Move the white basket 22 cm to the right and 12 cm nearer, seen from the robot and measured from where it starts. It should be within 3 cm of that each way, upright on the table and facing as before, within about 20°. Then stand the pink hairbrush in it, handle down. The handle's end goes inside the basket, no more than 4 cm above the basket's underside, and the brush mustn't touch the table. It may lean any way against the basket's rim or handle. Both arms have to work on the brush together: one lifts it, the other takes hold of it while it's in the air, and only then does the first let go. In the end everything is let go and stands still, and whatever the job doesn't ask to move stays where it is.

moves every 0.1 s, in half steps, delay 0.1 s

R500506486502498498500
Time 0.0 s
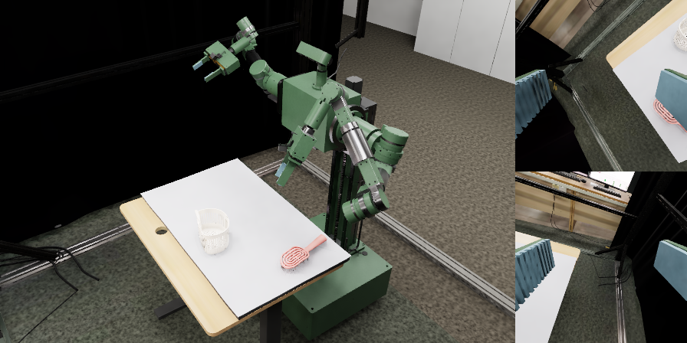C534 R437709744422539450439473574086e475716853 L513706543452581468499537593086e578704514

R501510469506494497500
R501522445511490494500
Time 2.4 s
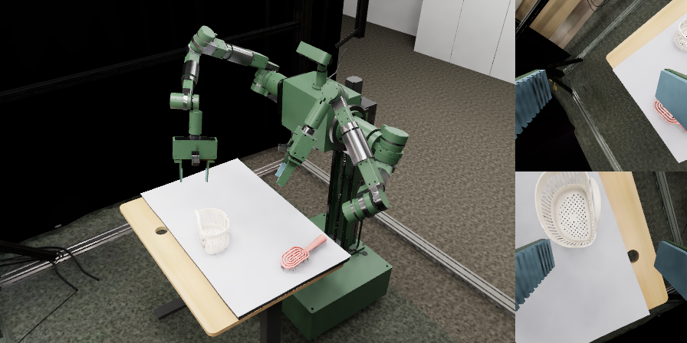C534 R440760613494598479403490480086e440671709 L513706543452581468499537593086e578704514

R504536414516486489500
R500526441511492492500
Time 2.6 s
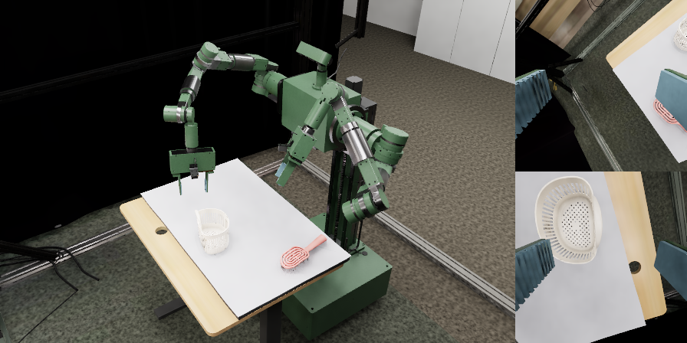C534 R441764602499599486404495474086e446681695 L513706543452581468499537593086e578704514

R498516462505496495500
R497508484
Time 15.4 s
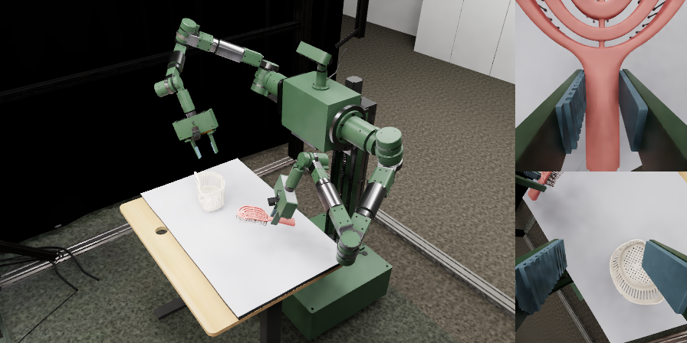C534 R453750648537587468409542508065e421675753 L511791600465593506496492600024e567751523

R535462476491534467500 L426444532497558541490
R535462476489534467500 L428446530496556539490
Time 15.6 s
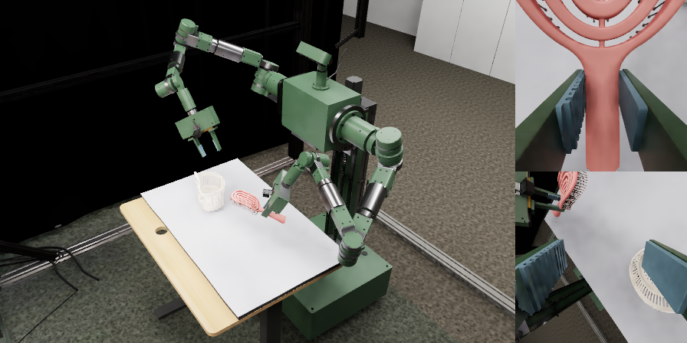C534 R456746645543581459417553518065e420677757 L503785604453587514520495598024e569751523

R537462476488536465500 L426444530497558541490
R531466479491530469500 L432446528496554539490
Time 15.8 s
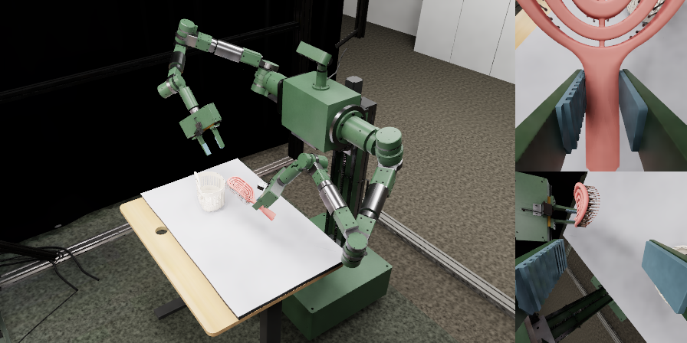C534 R461742642546573450428564526065e419678760 L495779608444579525543501590024e572750521

R525472482492526475500 L436450527498552537490
R518480487495518483500 L455464520498538525490
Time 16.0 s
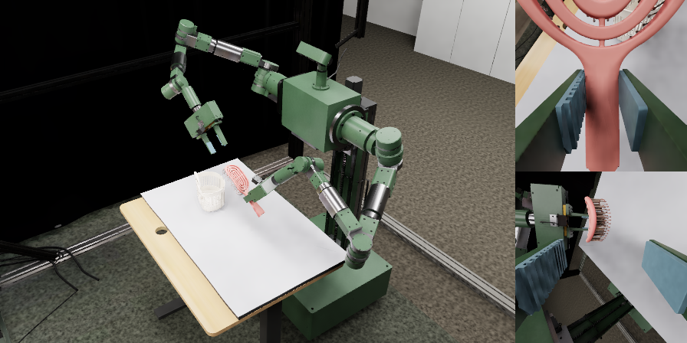C534 R464739640548566442438572531065e418680763 L488773611440571536560511579024e575750520

R511488492496510488500e491524510 L469476511498522514490e498506502
R506494497499506494500e491522506 L485488507499512508490e499510504
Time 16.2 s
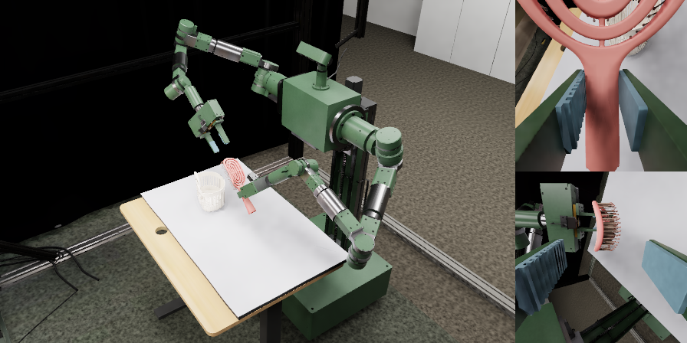C534 R466737639549562438444576533065e418681765 L483770613439567543568516572024e575750519

L496498503
hold
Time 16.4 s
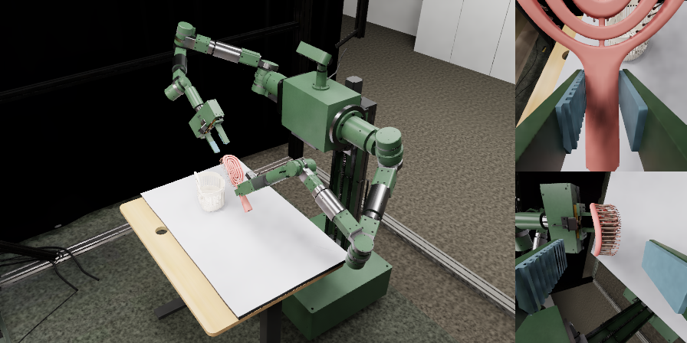C534 R466737638548561437447577534065e417683765 L482769613439565545570518569024e575751520

hold
hold
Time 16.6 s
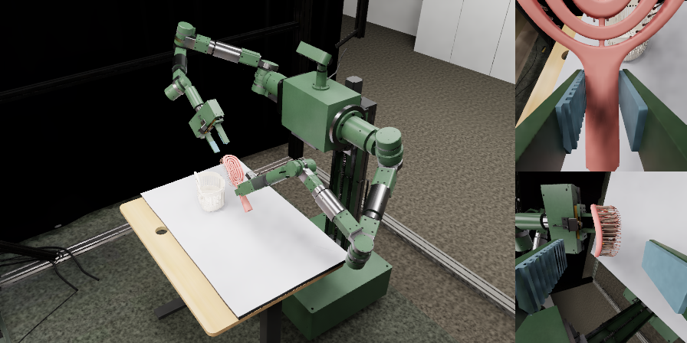C534 R466737638548561437446577534065e417683765 L482769613439565545570518569024e575751520

R503506493500500500494
R506512489500500500494
R515522479
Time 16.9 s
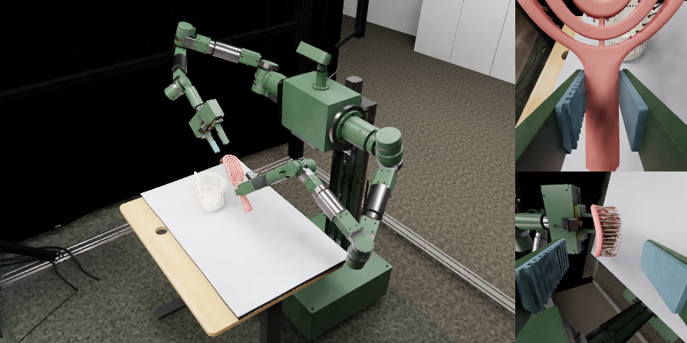C534 R466737638548561437447577534061e417683765 L482769613439565545570518569024e575751520

R519530470
R521530470
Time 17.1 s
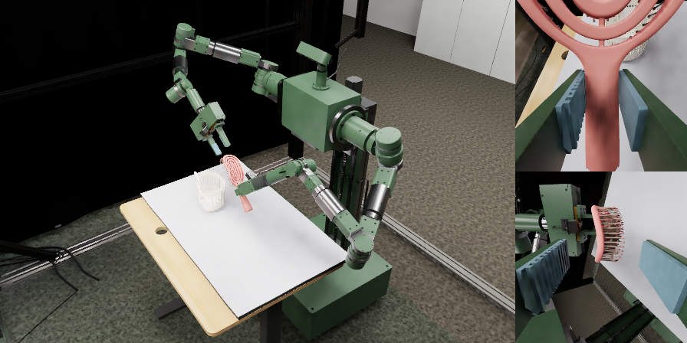C534 R468739635548561437447578534060e416684762 L482769613439565545570518569024e575751520

R521528470
R520526474
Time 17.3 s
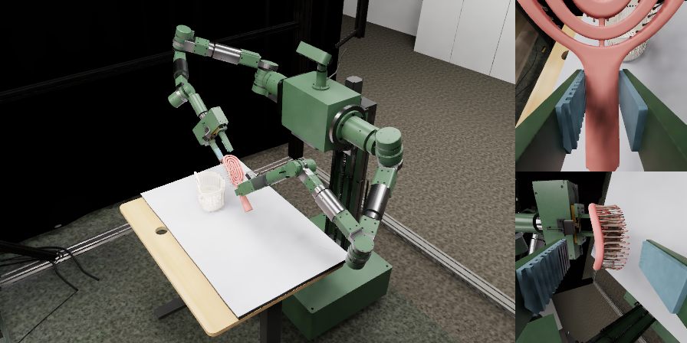C534 R470742632549561437447578534060e416685758 L482769613439565545570518569024e575751520

R518524477
R514518484
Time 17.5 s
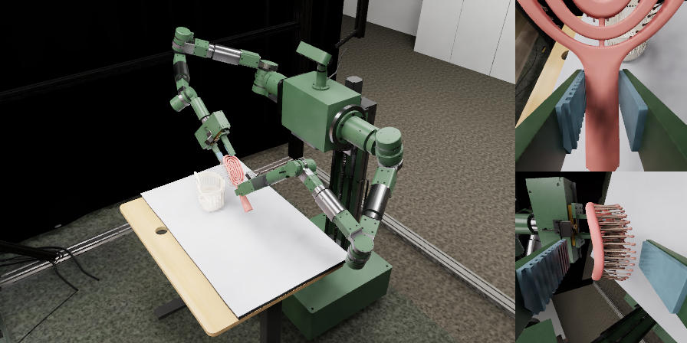C534 R472745629549561437447578534060e416685754 L482769613439565545570518569024e575751520

R509510490
R503504495500502502460
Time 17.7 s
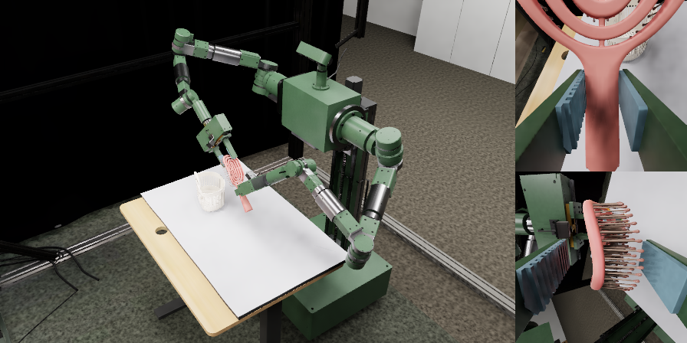C534 R474746628549561437447578534060e416686752 L482769613439565545570518569024e575751520

R502502498500500502460
R500500498500500500460e496510501
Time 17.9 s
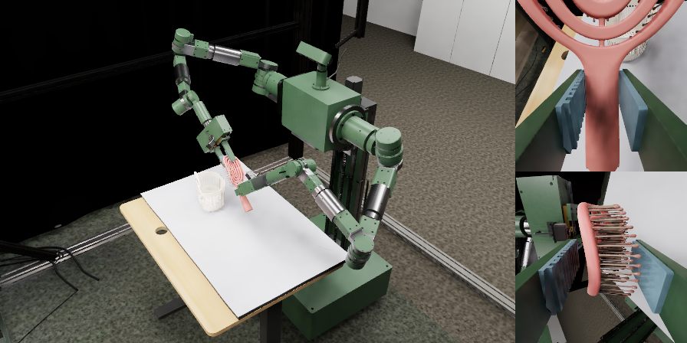C534 R473747627548561437447577534037e416686752 L482769613439565545570518569024e575751520

R500500500500500500471e496510503
R500500500500500500471
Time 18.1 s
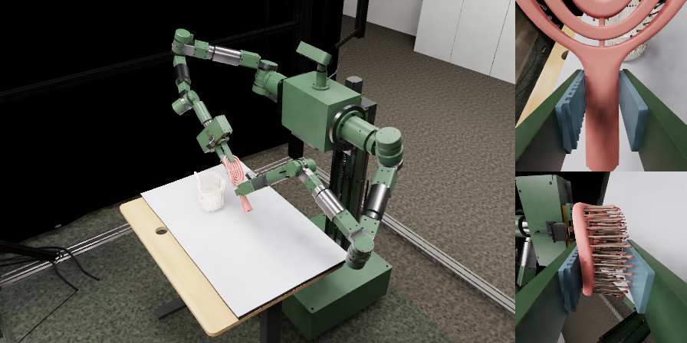C534 R474747627547561437446577534030e416686751 L482769613439565545570518569024e575751520

R500500500500500500471
hold
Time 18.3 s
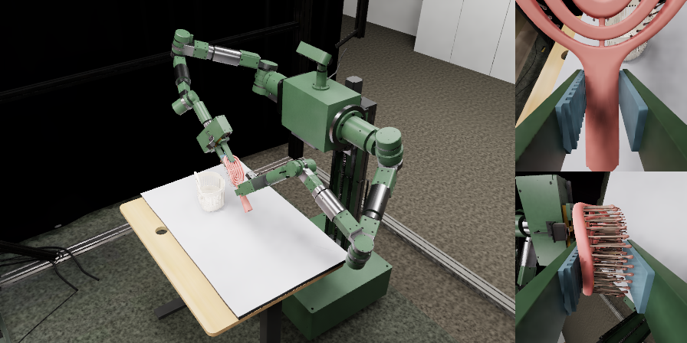C534 R474747627548561437446577534029e416686751 L482769613439565545570517569024e575751520

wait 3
L500500500500500500528
L500500500500498500528
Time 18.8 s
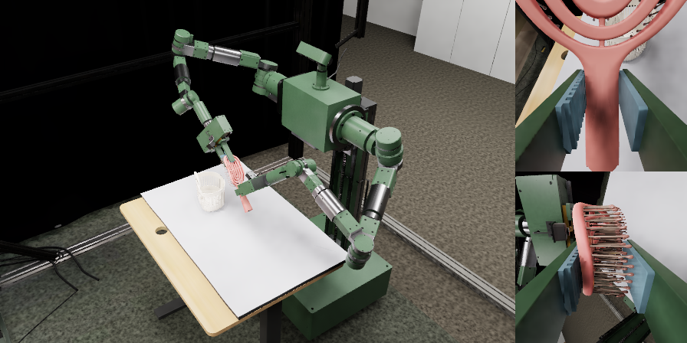C534 R474747627548561437446577534029e416686751 L482769613439565545570517569028e575751520

L500500500500500500520
hold
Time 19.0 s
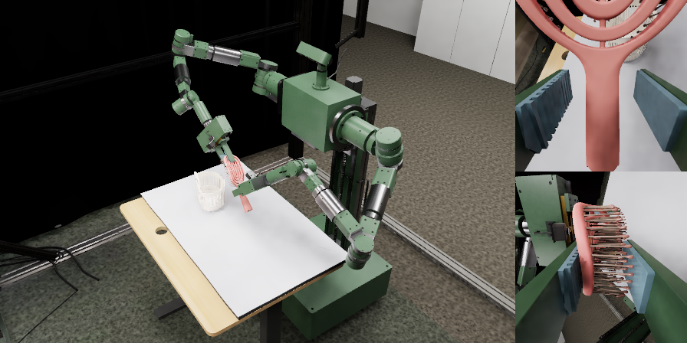C534 R474747627548561437446577534029e416686751 L482769613439565545570518569051e575751520

hold
hold
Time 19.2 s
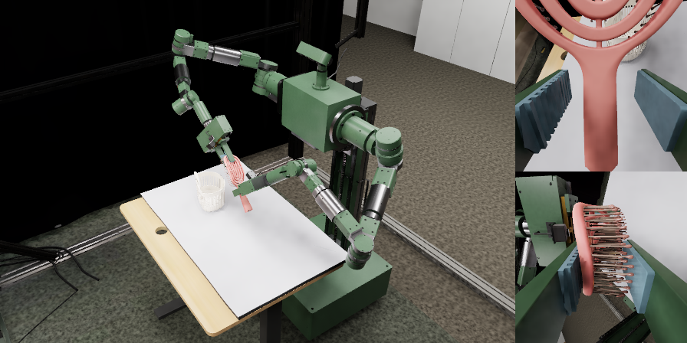C534 R474747627548561437446577534029e416686751 L482769614439565545570518569052e575751520

hold
L507492495
L516484489
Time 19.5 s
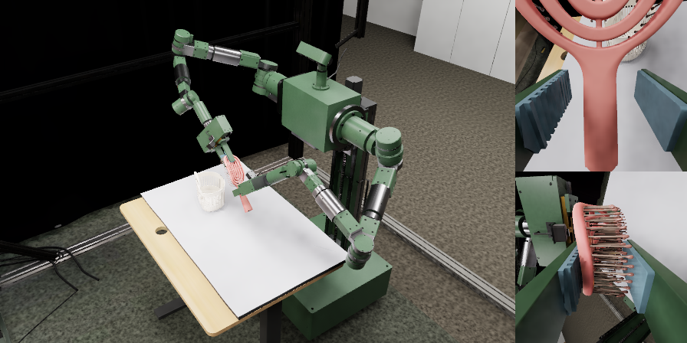C534 R474747627548561437446577534029e416686751 L482769613439565545570517569052e576751520

R493498507500494502490 L531470479
R486498516503486504490 L541456467
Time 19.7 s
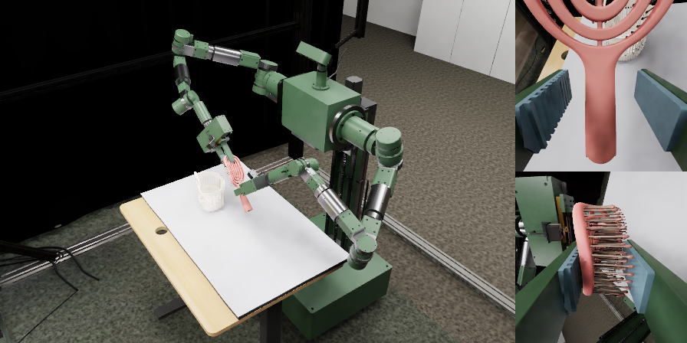C534 R474747628548562438445577534029e416687751 L484766612439565546570517569052e578750518

R470494529508474509490 L544450462
R458492541511462514490 L545450464
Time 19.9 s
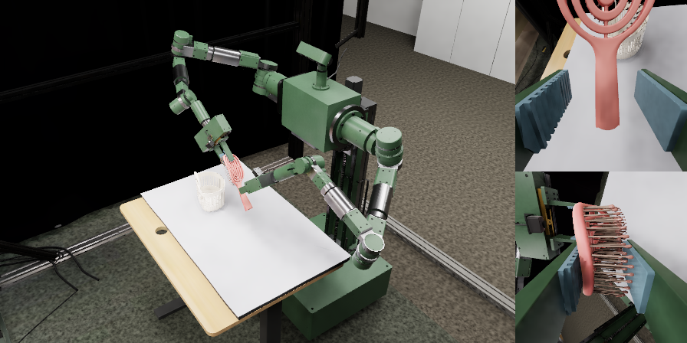C534 R472747630551564443441575531029e415688752 L489761608439565546570517569052e582746516

R448490553513452518490 L532464474
R441488560513446520490 L521476482
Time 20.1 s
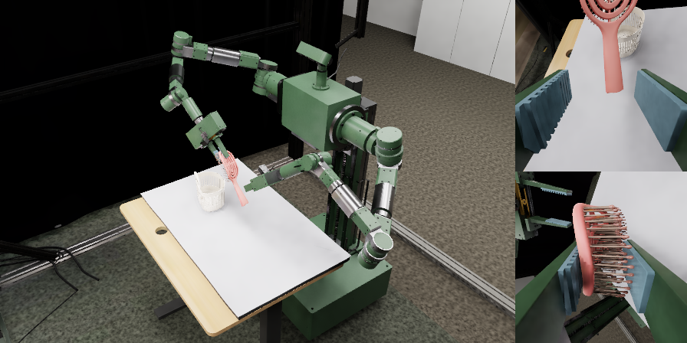C534 R466746635555570454432569524029e415689750 L493756605439565546570517570052e587743513

R441488560513446520490 L511488492
R442488564515446520490 L504498497
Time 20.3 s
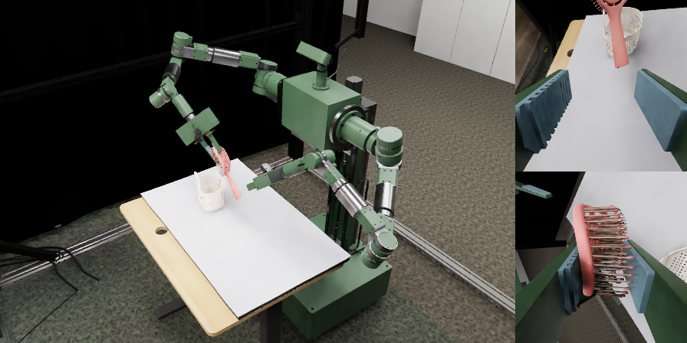C534 R459745642557576470423563512029e416688747 L495755604439565546570517570052e589742513

R439486561516444522490
R439488561516444522490
